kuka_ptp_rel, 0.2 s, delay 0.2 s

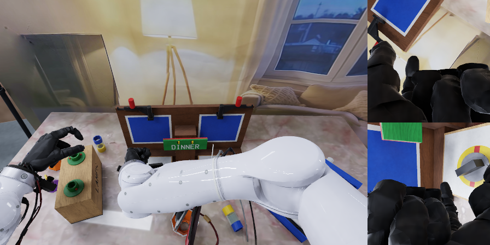R joints -17 -93 -21 -79 -68 17 53, 467 119 131, 28 -42 -87, -83 -55 0, 48, tips -26 -121 183, -21 -182 187, -18 -134 104, -4 -136 98, 14 -135 95. L joints 114 -52 -106 -109 11 -10 1, 452 306 272, 41 -91 1, 91 41 0, 23, tips 11 137 194, 11 171 182, 1 131 108, 14 131 99, 30 132 94. Camera 84 -9 723, 71 2 -70, 3 -100 0

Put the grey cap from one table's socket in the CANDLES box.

R: PTP_REL {A1 -1.33, A2 0.71, A3 -1.09, A4 1.89, A5 -0.84, A6 0.00, A7 -4.06}
R: GRIP(50.5)
L: GRIP(25.2)
